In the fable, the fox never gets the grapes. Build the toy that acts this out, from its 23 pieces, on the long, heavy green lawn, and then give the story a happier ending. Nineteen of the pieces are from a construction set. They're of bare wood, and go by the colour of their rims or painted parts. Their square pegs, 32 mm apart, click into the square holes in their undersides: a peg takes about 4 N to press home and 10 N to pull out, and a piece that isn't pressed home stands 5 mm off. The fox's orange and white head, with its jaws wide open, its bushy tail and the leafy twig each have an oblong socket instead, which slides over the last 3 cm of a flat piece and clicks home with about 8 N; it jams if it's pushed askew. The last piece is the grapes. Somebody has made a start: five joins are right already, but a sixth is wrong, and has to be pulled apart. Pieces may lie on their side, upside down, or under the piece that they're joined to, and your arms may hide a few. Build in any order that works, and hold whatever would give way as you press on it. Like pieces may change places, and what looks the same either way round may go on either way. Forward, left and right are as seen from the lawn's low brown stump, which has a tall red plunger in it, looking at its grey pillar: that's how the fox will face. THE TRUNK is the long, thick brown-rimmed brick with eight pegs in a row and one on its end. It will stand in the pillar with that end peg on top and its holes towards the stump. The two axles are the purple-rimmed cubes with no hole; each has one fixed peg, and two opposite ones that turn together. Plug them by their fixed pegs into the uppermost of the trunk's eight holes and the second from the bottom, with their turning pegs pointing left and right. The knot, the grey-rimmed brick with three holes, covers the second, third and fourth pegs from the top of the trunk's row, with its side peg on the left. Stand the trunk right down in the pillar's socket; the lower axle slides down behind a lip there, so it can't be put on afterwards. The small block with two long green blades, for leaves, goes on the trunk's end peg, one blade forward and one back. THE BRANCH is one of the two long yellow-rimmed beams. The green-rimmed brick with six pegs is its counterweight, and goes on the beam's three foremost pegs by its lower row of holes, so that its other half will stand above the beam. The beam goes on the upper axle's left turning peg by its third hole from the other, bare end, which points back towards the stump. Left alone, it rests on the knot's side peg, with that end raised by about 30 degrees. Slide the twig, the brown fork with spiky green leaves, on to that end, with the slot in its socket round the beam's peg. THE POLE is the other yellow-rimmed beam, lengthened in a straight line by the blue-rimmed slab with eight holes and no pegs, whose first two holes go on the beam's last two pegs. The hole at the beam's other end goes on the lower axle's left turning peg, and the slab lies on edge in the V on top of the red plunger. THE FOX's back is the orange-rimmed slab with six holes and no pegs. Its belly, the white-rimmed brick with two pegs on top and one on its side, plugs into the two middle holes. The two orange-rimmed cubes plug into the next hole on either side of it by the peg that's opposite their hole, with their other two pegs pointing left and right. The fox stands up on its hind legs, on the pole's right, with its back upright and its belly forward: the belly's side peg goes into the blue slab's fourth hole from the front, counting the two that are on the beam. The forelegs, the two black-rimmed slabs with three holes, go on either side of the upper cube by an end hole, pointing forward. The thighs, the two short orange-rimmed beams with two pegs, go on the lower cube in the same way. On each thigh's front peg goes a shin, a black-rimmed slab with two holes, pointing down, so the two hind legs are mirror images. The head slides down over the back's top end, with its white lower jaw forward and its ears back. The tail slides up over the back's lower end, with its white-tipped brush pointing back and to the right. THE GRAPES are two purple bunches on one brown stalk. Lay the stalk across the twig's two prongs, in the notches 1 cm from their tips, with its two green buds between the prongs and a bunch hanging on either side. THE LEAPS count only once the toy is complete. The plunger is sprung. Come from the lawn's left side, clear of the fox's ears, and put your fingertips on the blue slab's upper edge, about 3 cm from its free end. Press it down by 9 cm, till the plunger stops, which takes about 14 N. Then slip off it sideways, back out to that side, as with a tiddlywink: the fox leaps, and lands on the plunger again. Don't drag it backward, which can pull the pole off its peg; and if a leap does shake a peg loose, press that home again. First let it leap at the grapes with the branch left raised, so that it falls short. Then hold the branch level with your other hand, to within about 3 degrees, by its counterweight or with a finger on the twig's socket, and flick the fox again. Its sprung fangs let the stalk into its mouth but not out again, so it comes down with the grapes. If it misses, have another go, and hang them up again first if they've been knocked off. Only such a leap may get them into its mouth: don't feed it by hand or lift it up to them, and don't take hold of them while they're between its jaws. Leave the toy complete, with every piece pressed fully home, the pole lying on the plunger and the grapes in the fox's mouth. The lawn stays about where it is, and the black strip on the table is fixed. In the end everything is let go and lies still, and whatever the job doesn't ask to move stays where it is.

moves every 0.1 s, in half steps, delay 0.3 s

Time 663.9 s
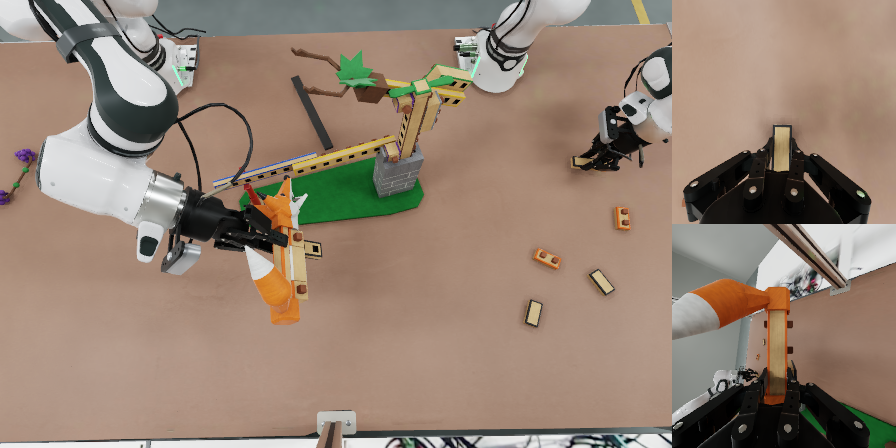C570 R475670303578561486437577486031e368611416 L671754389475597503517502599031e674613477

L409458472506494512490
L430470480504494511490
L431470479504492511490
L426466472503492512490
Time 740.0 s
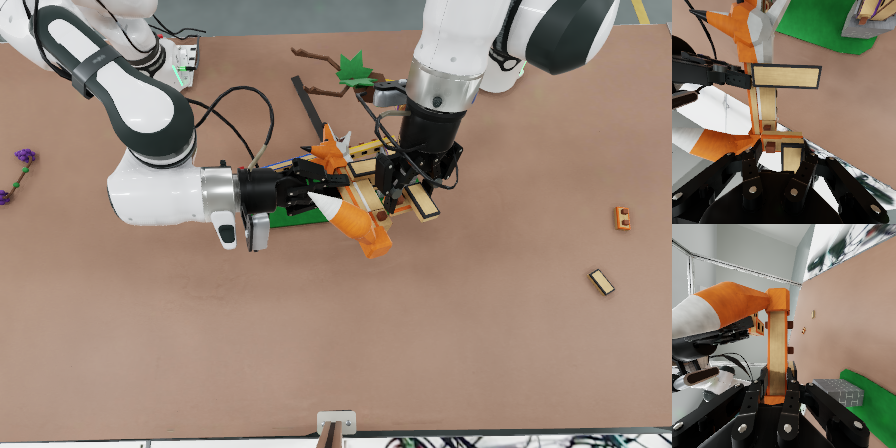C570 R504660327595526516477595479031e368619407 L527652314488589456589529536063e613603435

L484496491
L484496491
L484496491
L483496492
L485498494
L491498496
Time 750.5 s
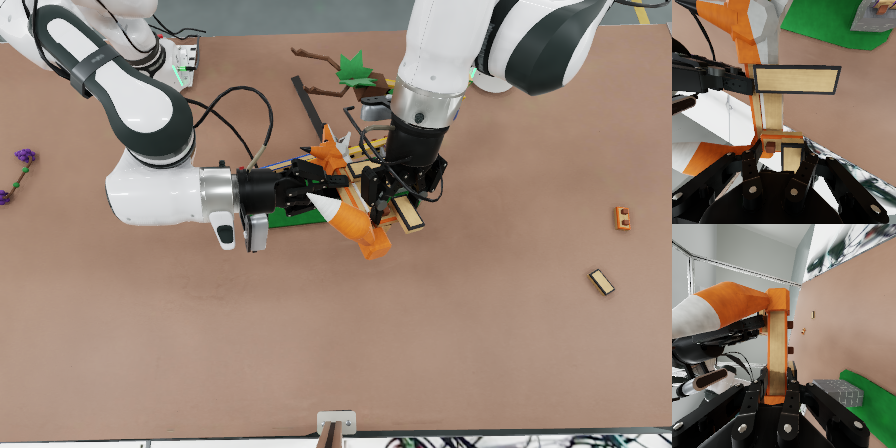C570 R504660326595526516477595479031e368619408 L522656311487588454589531533063e611605431

R510472510497494490490 L497526510506498499490
R510472510497494490490 L497528510503496500490
R512472511497494490490 L497528510503498502490
R512472511497494490490 L497528510504500505490
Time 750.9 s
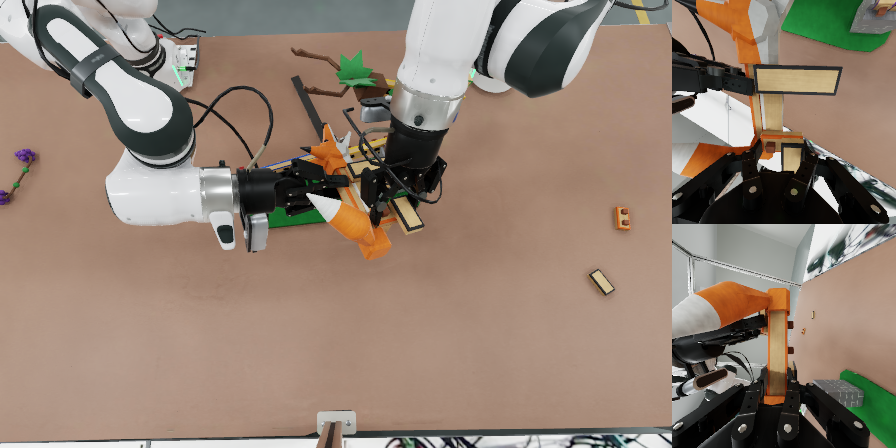C570 R504660326595526516477595479031e368619408 L522657311487588455589530534063e611606430

R512472511497494490490 L497528510506502505490
R512472511497494490490 L497528510509504504490
R512472511497494490490 L499528512508504503490
R512472511497494490490 L499528512507504500490
R510478510498496493490 L500524510504502501490
R507486510499496494490 L500520510
R504492508500496497490 L500518510
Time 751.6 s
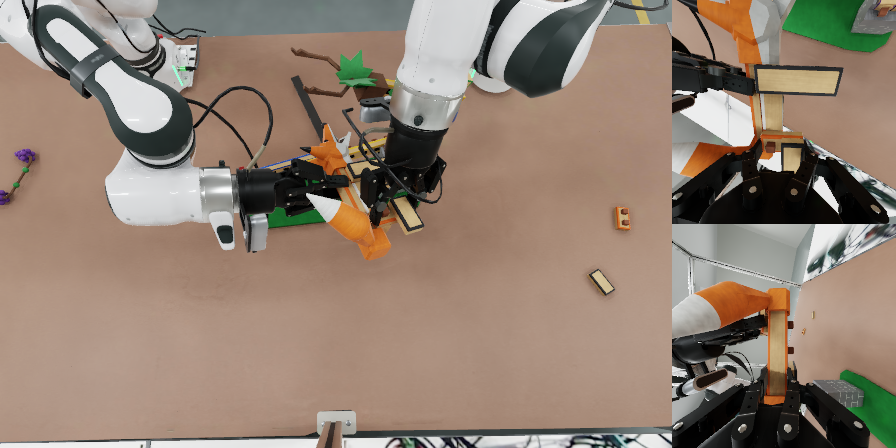C570 R504659326595526516477595479031e368619407 L522657311487588455589531535063e611606430

R502498507501498498490 L501514508
R501504506 L501510508503502500490
R501508506502498501490 L502510507
R501508506 L502510507
R501508506 L502510507
R501508506 L502510507
R501508506 L502510507
R501508506 L502510507
R501508506 L502510507
R501506506 L502510507
R501506506 L502508507
R499504504 L501506506
L501504506
L501502506
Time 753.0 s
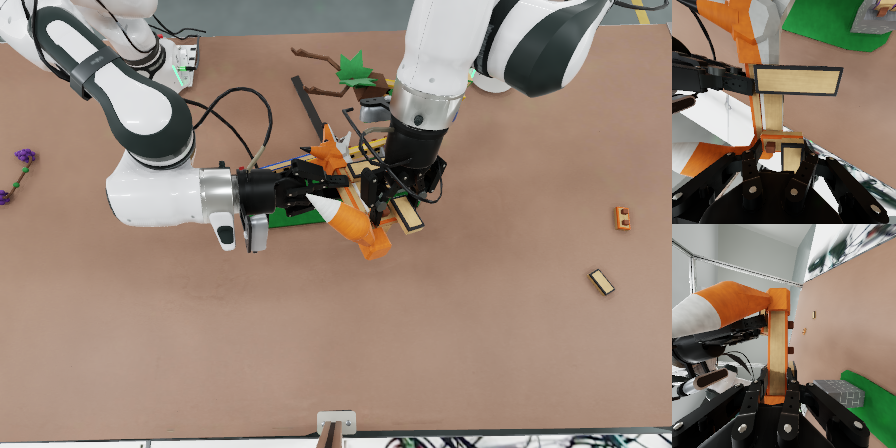C570 R504660326595525516478595479031e368619407 L522657311487588455589531535063e611606431

L501502506
L502502504
L502502504
L502502504
L501502506
L502502504
L500502503
L500502503
L500502503
L500502503502500501515
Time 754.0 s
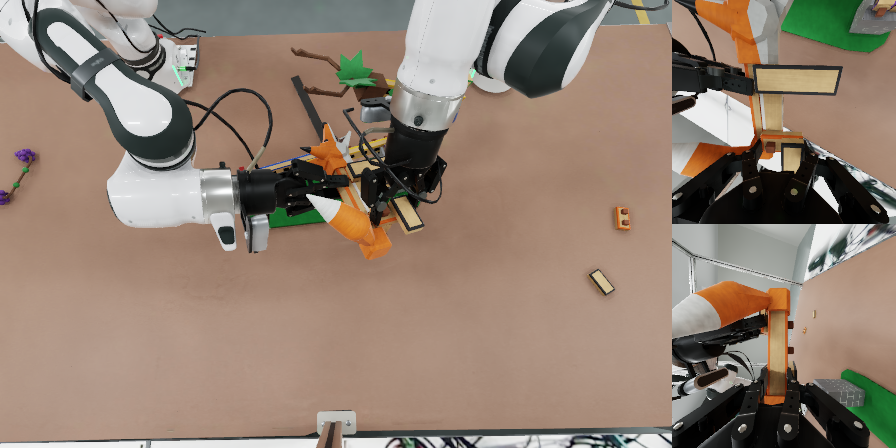C570 R504660326595525517478595479031e368619407 L522657311487589455589530534063e611606431

L500502503502500501515
L500502503502500501515
R498502496 L500500503499500502508
R491510486 L499494502
R491510486 L500494500
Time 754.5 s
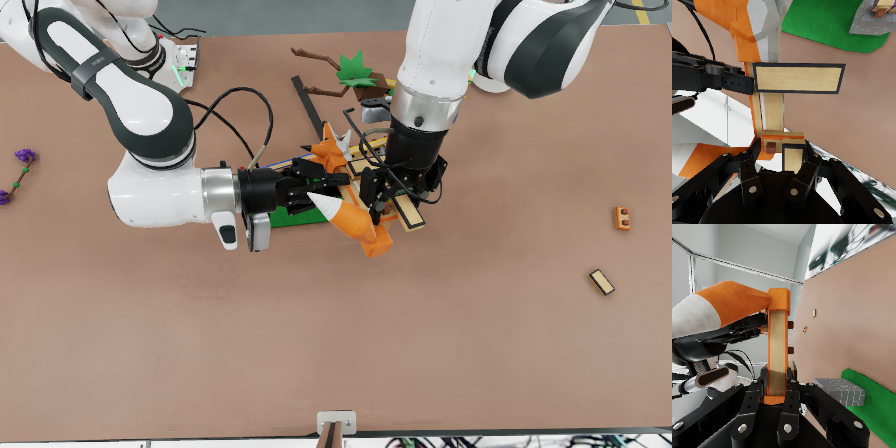C570 R505659328595525518479595479031e368619407 L522658311487589456589530534074e611606431

R491510486 L500494500
R492508487 L500494500
R492508487 L500494500
R492508487 L502492501
R492508487 L502492501
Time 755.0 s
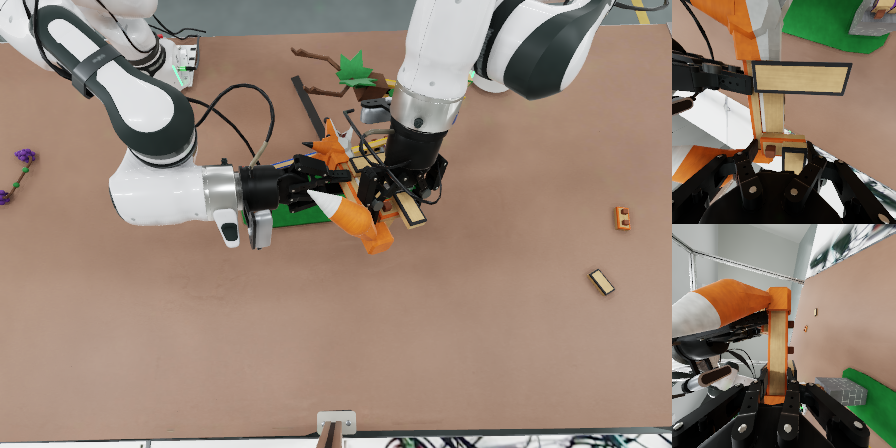C570 R505659328595525518479595479031e368619407 L522658311487589456589530534078e611606431

R494508488 L504480508
R494508488 L506468515
R494506491 L509450524
R496506492 L514436531
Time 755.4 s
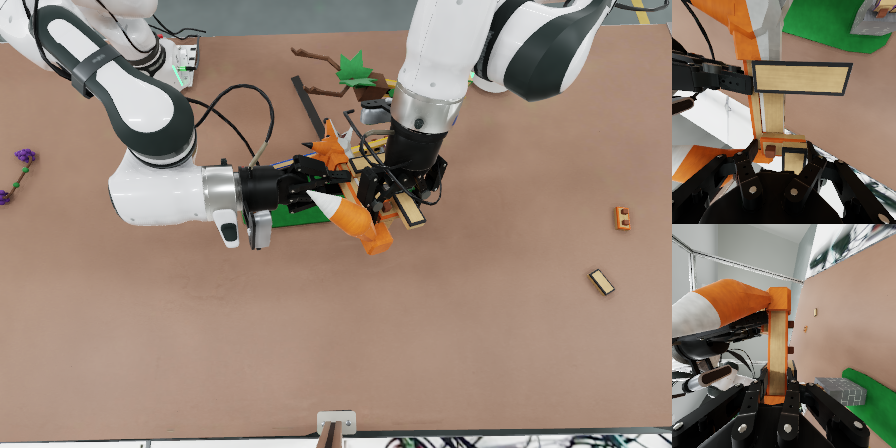C570 R505659328595525518479595479031e368619407 L522658311486589456589531534078e611606431

R496506492 L518434536
R496506492 L521436536
R496506492 L520456527502500494500
R498506493 L516472519502500494500
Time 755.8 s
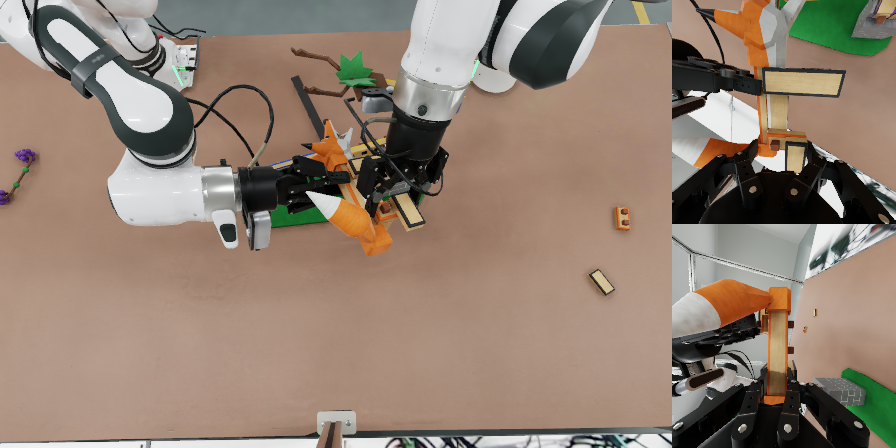C570 R504659328595525518479595479031e368619407 L521653313484588455588533534078e611604433

R498506496 L512486511
R498504499 L510492507
L509494504
L509494504
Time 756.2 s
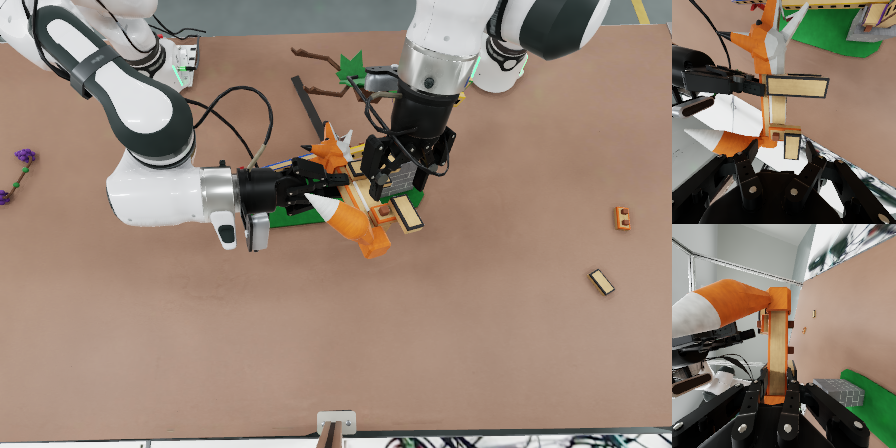C570 R504659327595526517478595479031e368619407 L522647317485588455588533534078e611602437

L508494506
L508494506
L508494506
L508494506
L508494506
L506492505
L505490504
L502488501
L500492500
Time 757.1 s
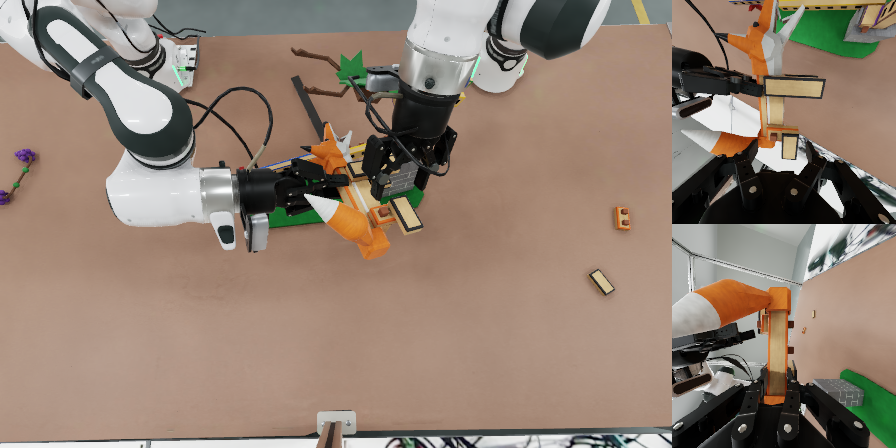C570 R504660327595526517478595479031e368619407 L523647317486588455589531534078e611602437

L498494499
L498496499
L500496497
L500496497
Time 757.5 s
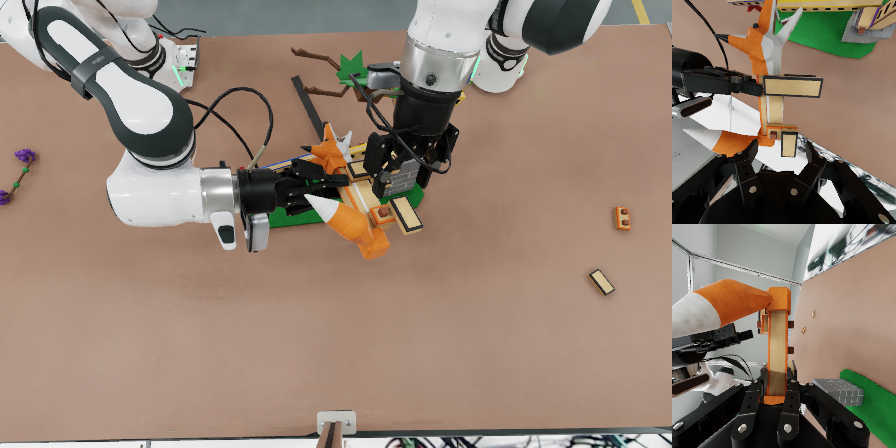C570 R504660327595526517478595479031e368619407 L524646318487589456589531534078e611602438

L500496497
L500496497
L498496499
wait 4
L520498497503500500479
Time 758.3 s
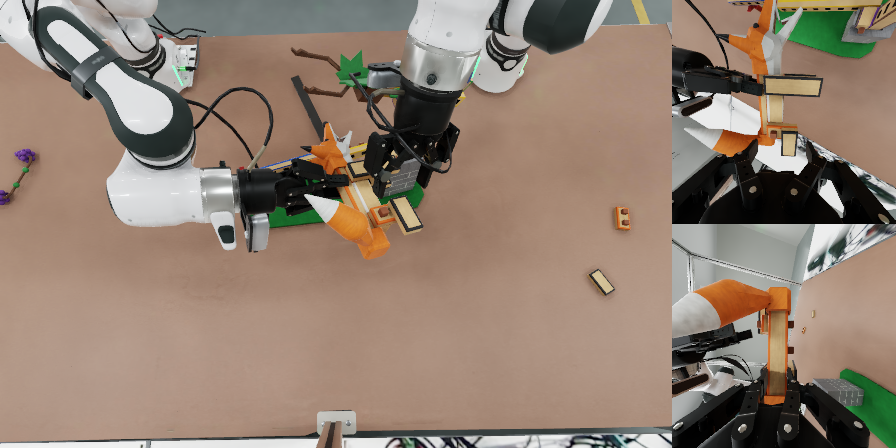C570 R504660327595526517478595479031e368619407 L524646317487589455589531534078e611602438

L539496494503500500479
L568494493502498497482
L589492491502496494500
L581496495502496494500
L584502501500496493500
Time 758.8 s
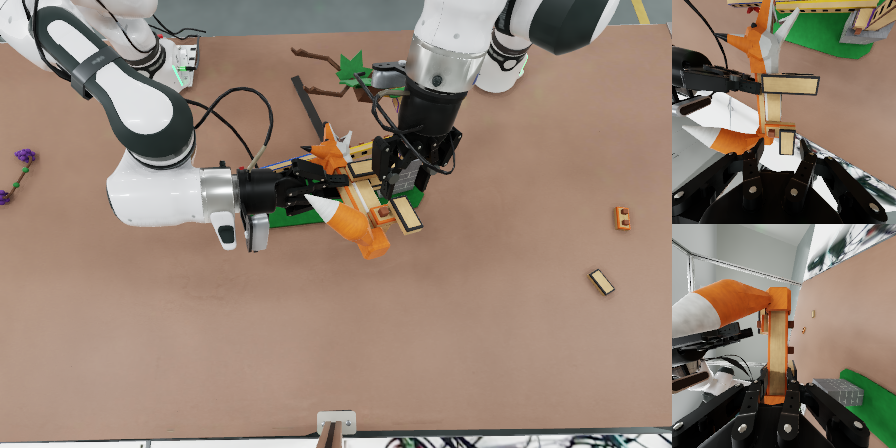C570 R504660327595526517478595479031e368619407 L526646317486589457589530534059e612602438

L589506501500496493500
L600508502502496491500
L584508501500496493500
L587512500500494493500
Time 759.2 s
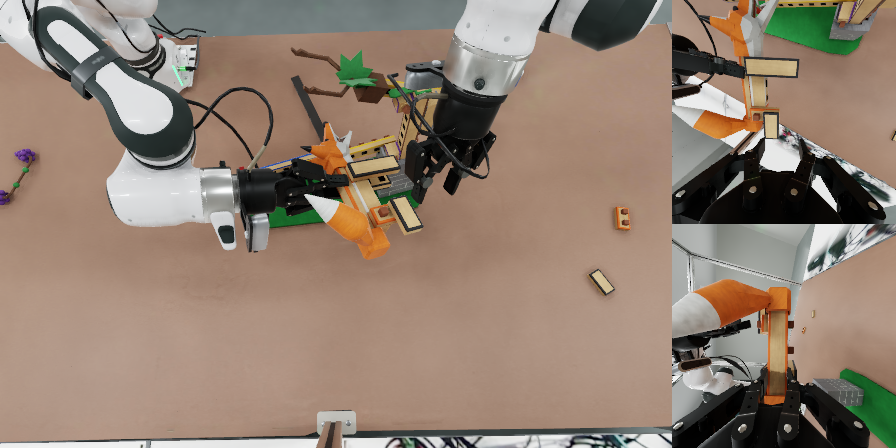C570 R504660327595526517478595479031e368619407 L538644315487590459589529535058e614600441

L590518500502494491500
L600522500502494491500
L584518501500494493500
L584528501500494493500
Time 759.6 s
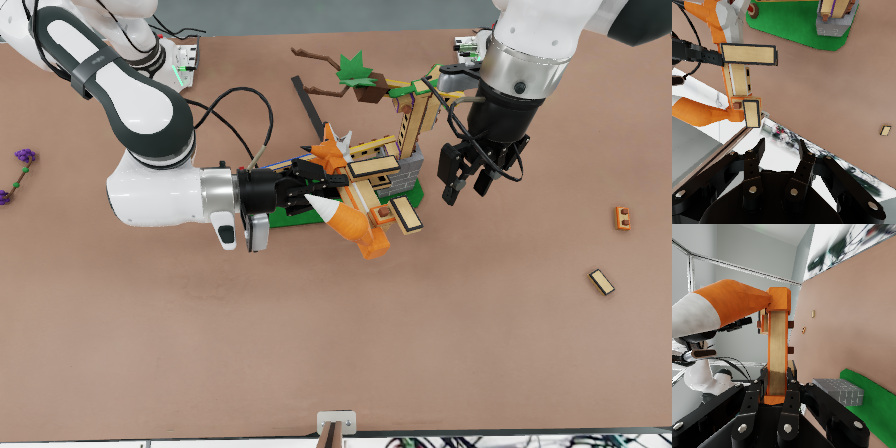C570 R504660327595526517478595479031e368619407 L549644314489591460589526536058e615599445

L584540501500496493500
L590550500500496493500
L574542498499496494500
L574544495498494496500
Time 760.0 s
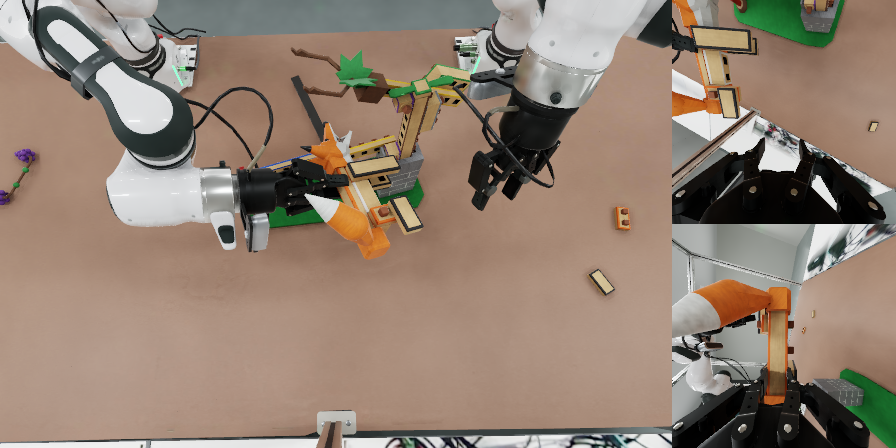C570 R504660327595526517478595479031e368619407 L560646313492592462590524538058e616598448

L575548493496494495500
L583554492496496495500
L571546495496496495500
L572546497496496495500
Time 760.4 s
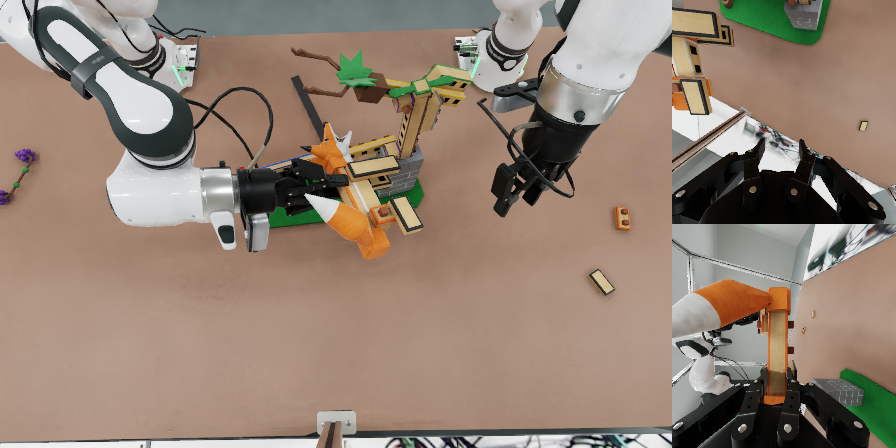C570 R504660327595526517478595479031e368619407 L571653313494594465590520539058e616597450

L575548496496496495500
L582552497496496495500
L570544497495496496500
L572546497496496495500
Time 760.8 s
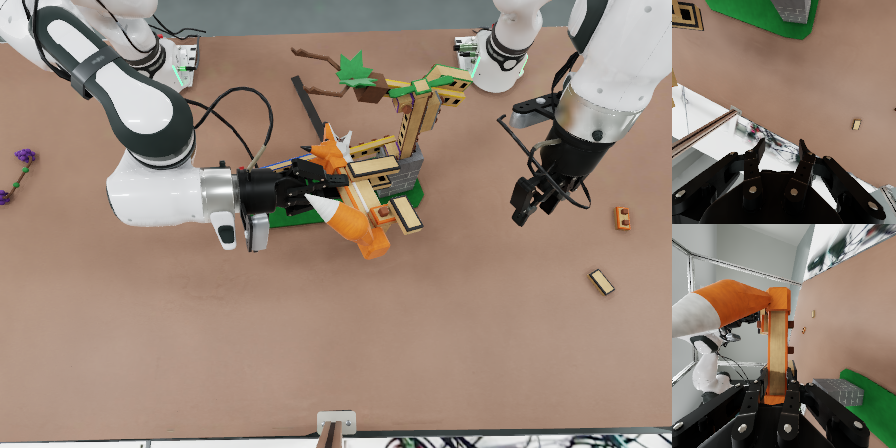C570 R504660327595526517478595479031e368619407 L581660312496594467590518540058e617597450

L574548498496496495500
L581552495496496495500
L568542496496496495500
L569546494498496496500
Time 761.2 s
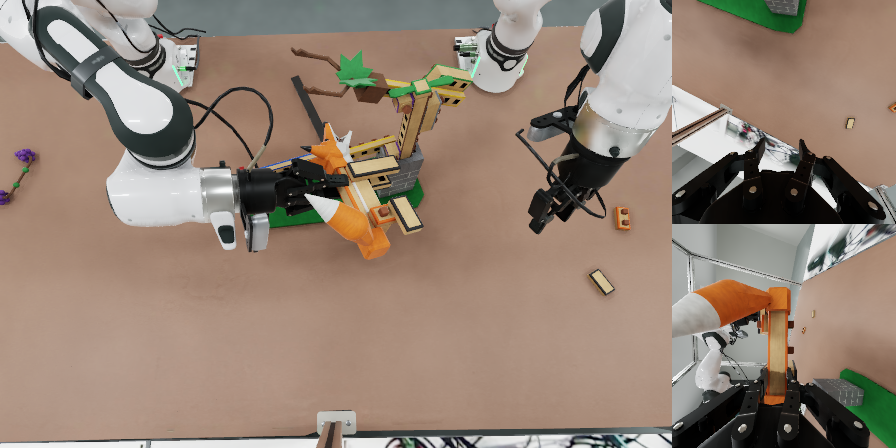C570 R504660327595526517478595479031e368619407 L591667311498595468590516541058e618597450

L572550494
L579556491498498496500
L564550491
L564552488498498496500
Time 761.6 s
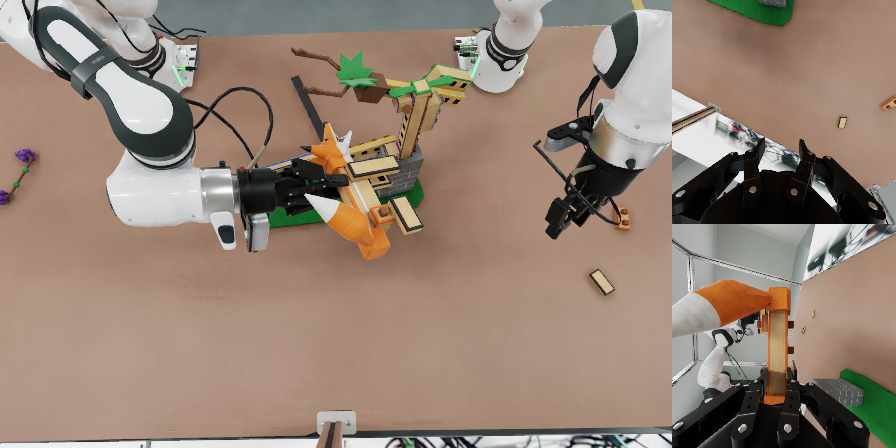C570 R504660327595526517478595479031e368619407 L601673311500595469589514543058e620597450

L566556485
L575562483499498494500
L565554483498500493500
L568558483498500493500
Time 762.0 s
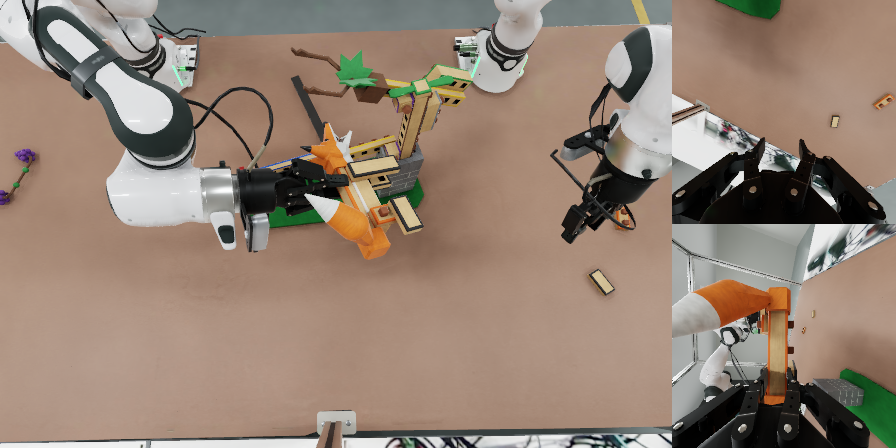C570 R504660327595526517478595479031e368619407 L610679311502595470589512544058e621597449

L573562482497500490500
L582568484498500489500
L569556484497500490500
L565562483499500492500
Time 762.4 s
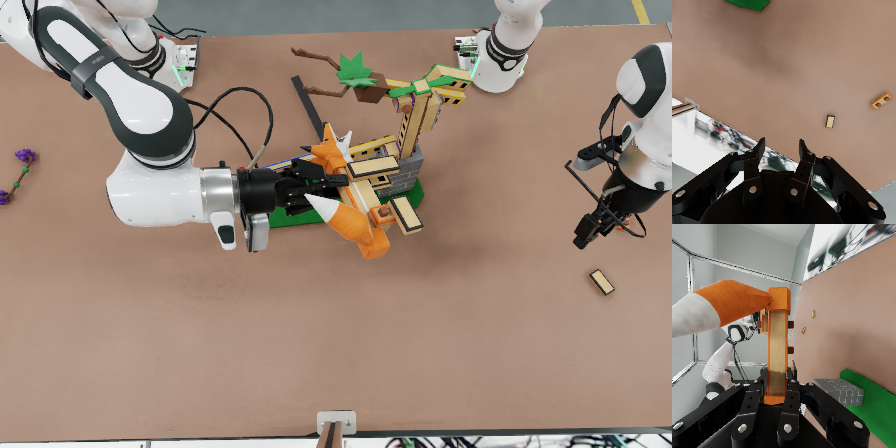C570 R504660327595526517478595479031e368619407 L620686311502596472588512545058e624598446

L565570483499500492500
L568580483498500489500
L555568486497502490500
L554574485498500493500
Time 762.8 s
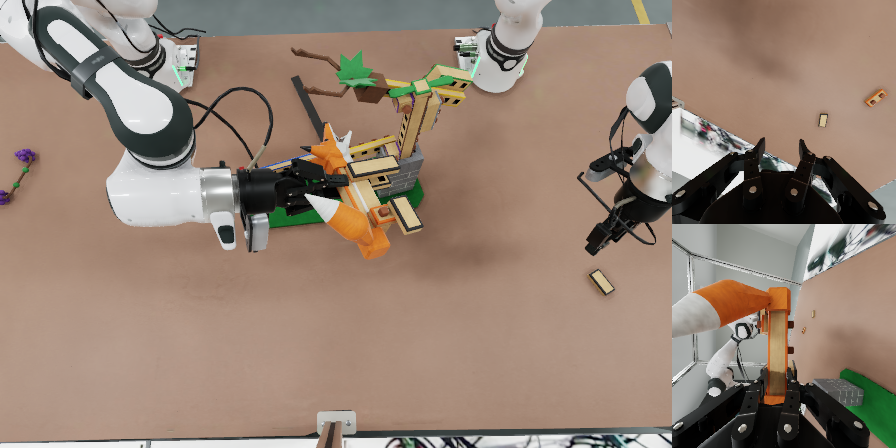C570 R504660327595526517478595479031e368619407 L630694310503596473588510546058e628599443

L555576486499500492500
L562584487497500490500
L550572487497502490500
L548576489498500493500
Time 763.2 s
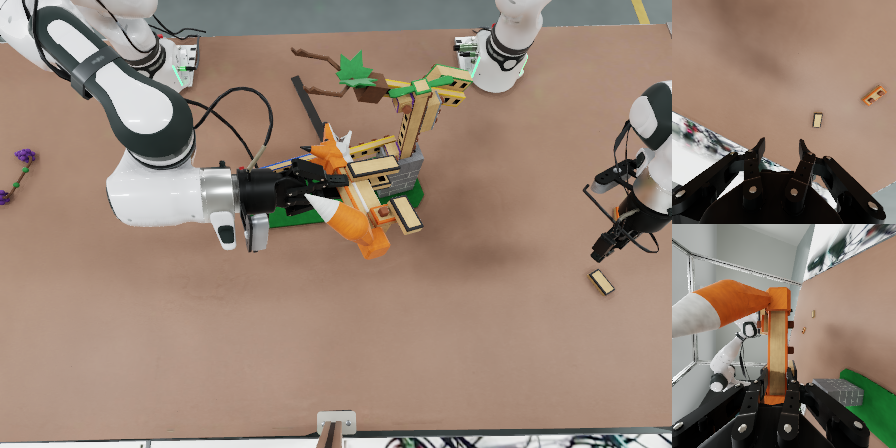C570 R504660327595526517478595479031e368619407 L638703309505597475588508547058e632601439

L548578489498500493500
L557584487499500492500
L547572487498500493500
L545576486498500493500
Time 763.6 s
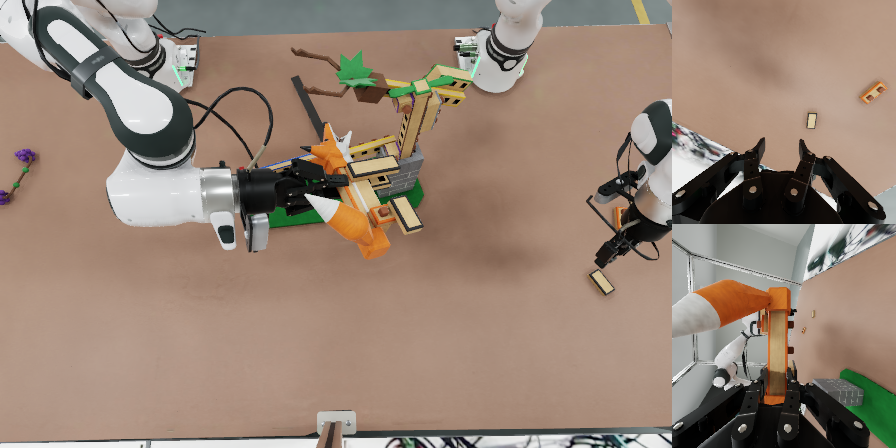C570 R504660327595526517478595479031e368619407 L645713308506597476588506547058e636604434

L548578483498498493500
L553584482498498493500
L542570481498498493500
L541574478498498493500
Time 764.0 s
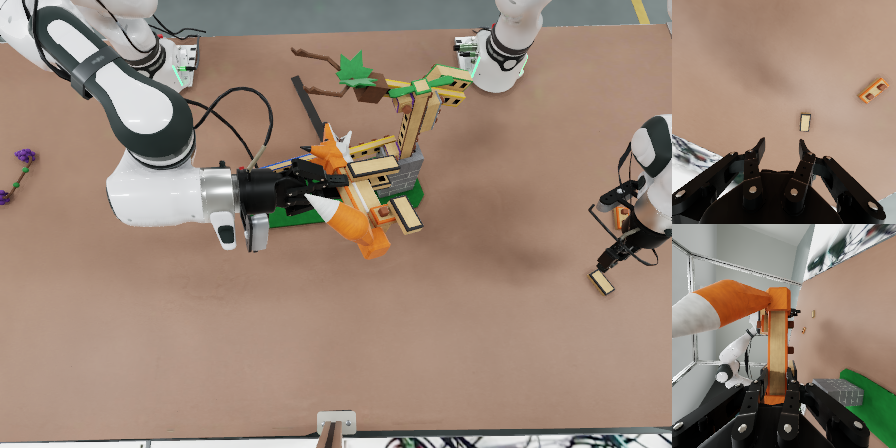C570 R504660327595526517478595479031e368619407 L652723308508597477588504547058e640607430

L542578477496498492500
L548584476496498492500
L537570477496498495500
L531568476496498495500
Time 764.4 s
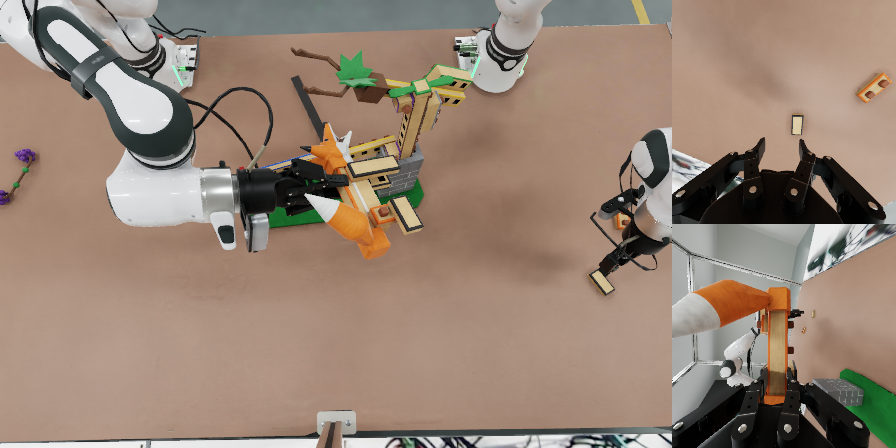C570 R504660327595526517478595479031e368619407 L659733309509597478588502547058e644611426

L524562475496498495500
L521558476496500492500
L517554478496500492500
L511544478496500495500e515532474
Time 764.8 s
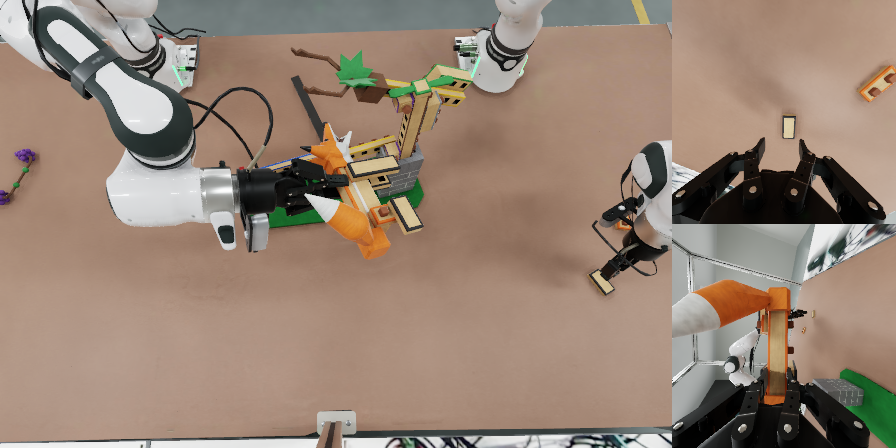C570 R504660327595526517478595479031e368619407 L666742308510597479588502548058e648616421

L506538479496498495500e514530475
L506534479496498495500
L504532481496498495500
L505534484495500496500
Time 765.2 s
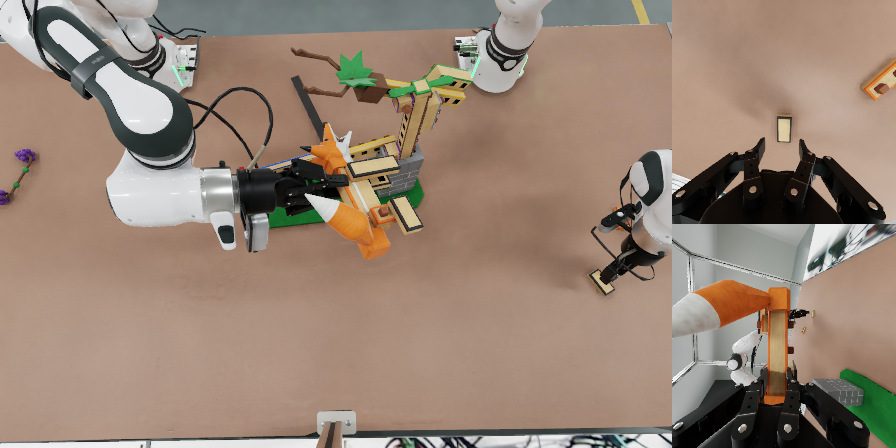C570 R504660327595526517478595479031e368619407 L668748307511597479588501548058e650620418

L505534484495500496500
L505534484495500496500
L504530485496500495500
L504524485495500494500
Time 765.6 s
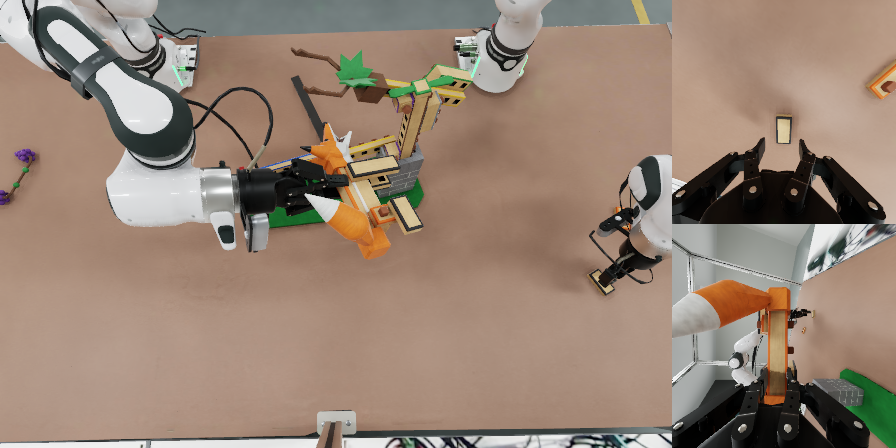C570 R504660327595526517478595479031e368619407 L669750306511597480588500548058e651622417

L502518487495500494500
L501514488494498495500
L498514489495498496500
L498514489495500496500
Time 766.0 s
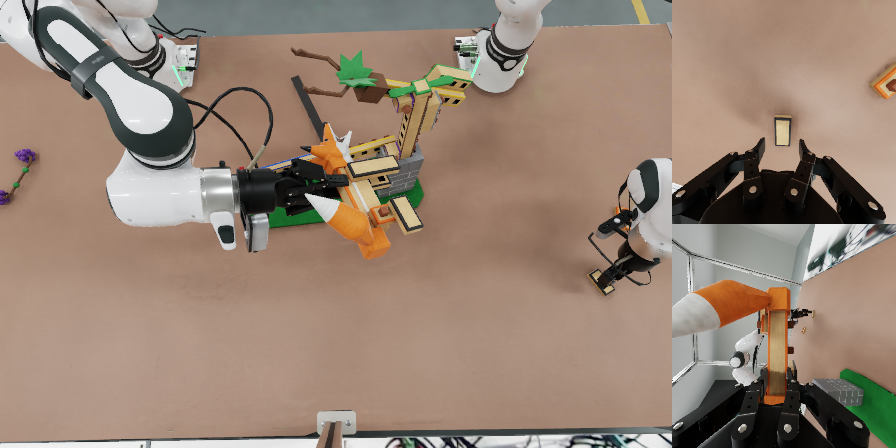C570 R504660327595526517478595479031e368619407 L670753305511597480588500548058e652624416

L498514489496500495500
L498514489496500495500
L497514490496500495500
L497516490496500495500
L497516490496500495500
L497516490496500495500
L497516490496500495500
L497516490496500495500
L497514490
L498510493
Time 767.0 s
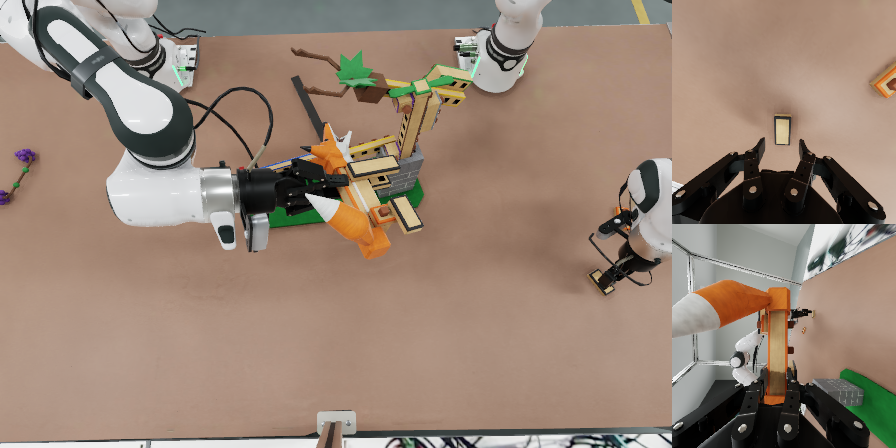C570 R504660327595526517478595479031e368619407 L670753305511597479588500548058e652624415

L499504494
hold
L504496498
L503496500
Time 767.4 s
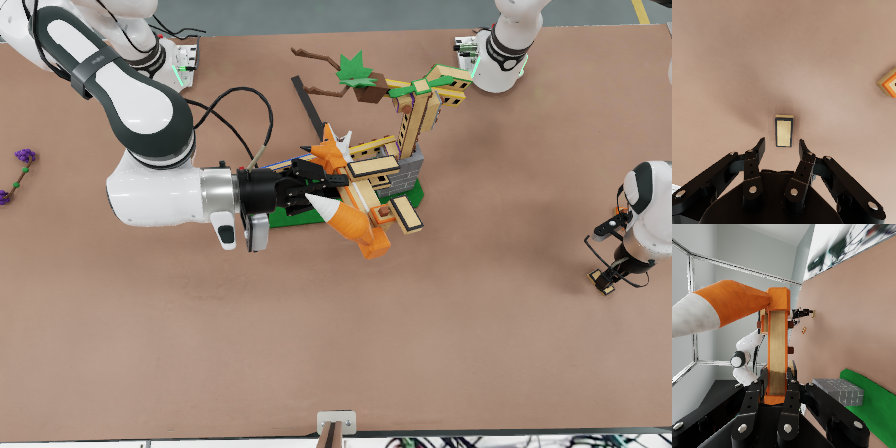C570 R504660327595526517478595479031e368619407 L669755304513597478588499548058e652625414

L503496500
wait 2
L504508501
L506516499
L506516499
L505520496
L504520495
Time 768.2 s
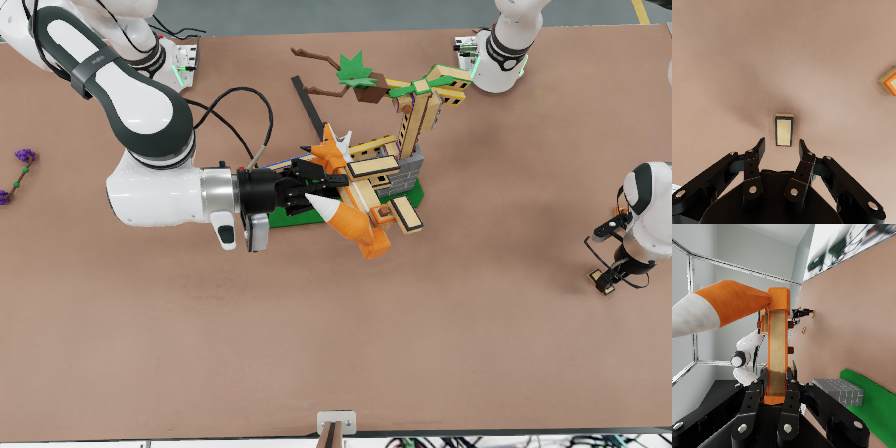C570 R504660327595526517478595479031e368619407 L670755304513597478588499548058e652625414

L502520494
L502518494
L503518492
L503518492
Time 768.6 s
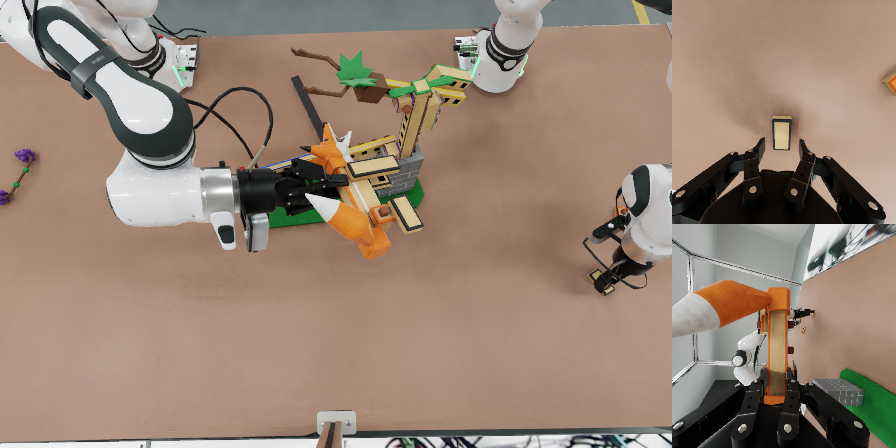C570 R504660327595526517478595479031e368619407 L671758304513597478588499548058e653627413

L502512494
L501508496
L501502496
hold
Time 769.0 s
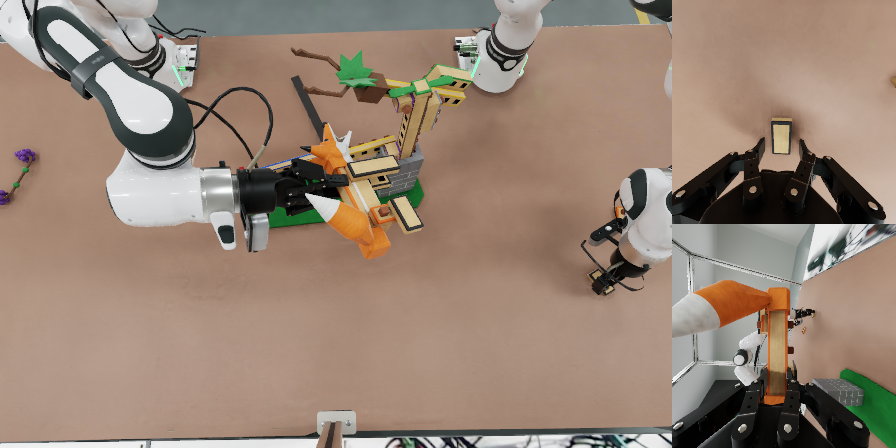C570 R504660327595526517478595479031e368619407 L671761303513597478588499548058e653629412

hold
hold
hold
hold
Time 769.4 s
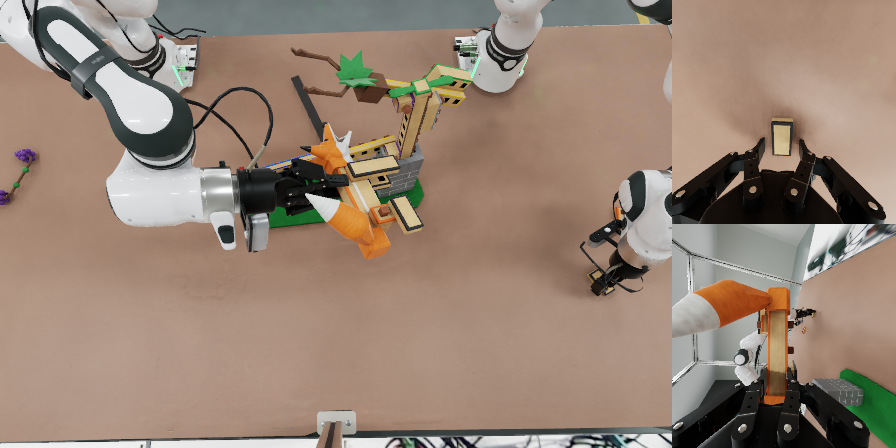C570 R504660327595526517478595479031e368619407 L671762303513597478588499548058e653630411

L502500501500502500460
L502500501500502500460
L500500500500502500460
L500500500500502500460
L500500500500502500470
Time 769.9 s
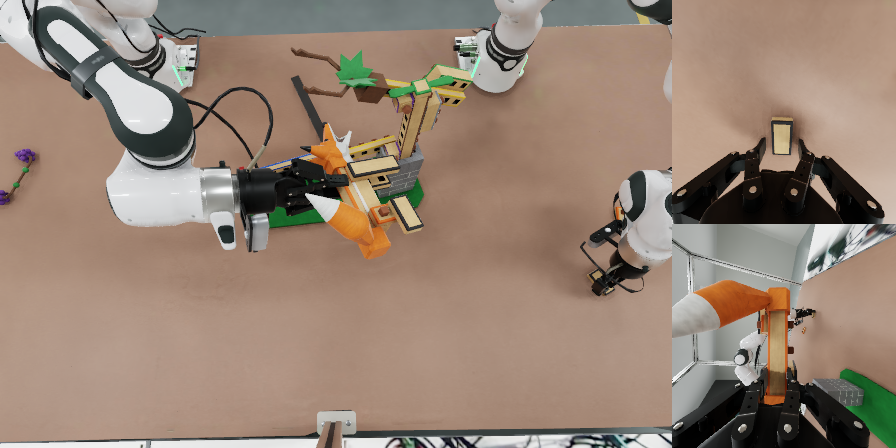C570 R504660327595526517478595479031e368619407 L671762302513597478588499548048e653630411

L500500500500502500470
L499500502499500502470
hold
hold
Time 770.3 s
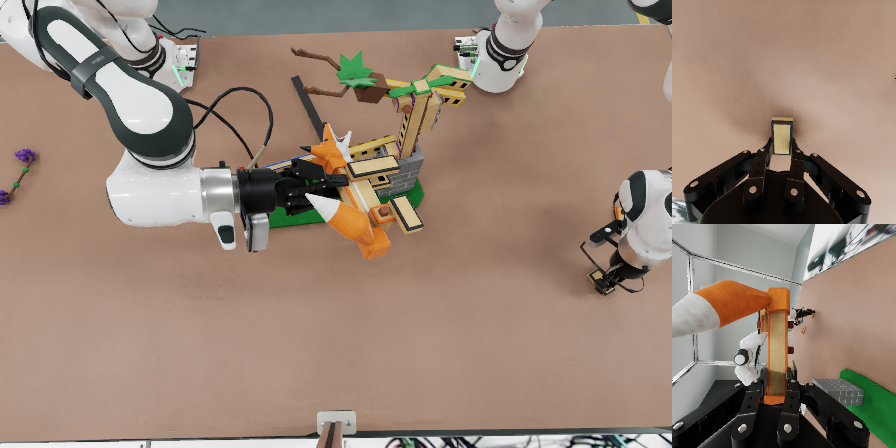C570 R504660327595526517478595479031e368619407 L671762302513597478588499548031e653630411

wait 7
L499500504
L498500503
L498500503
L498500503
L498500503
L498500503
L495500504
L495500504
L496484505
L496468505
L504444515502496501490
L511424528503490500490
L525428556503476500490
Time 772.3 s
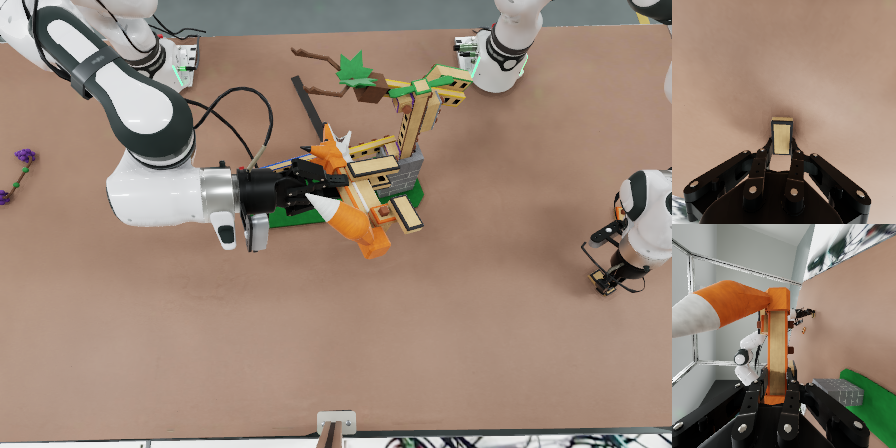C570 R504660327595526517478595479031e368619407 L671761302513596477588500548031e653629411

L533440582506464499490
L524460578507468500490
L528472586507464500490
L533476589504460501490
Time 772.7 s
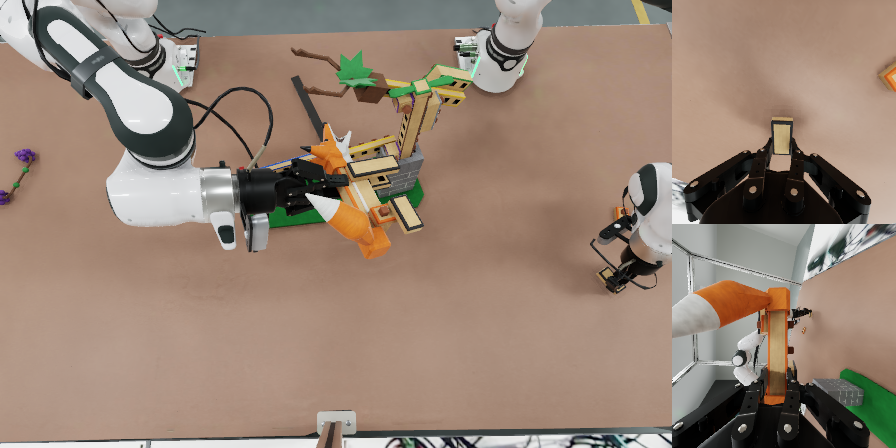C570 R504660327595526517478595479031e368619407 L675755304514596476585501553031e653626415

L528480576504464501490
L531476578503462500490
L535474581502458501490
L527474568500466500490
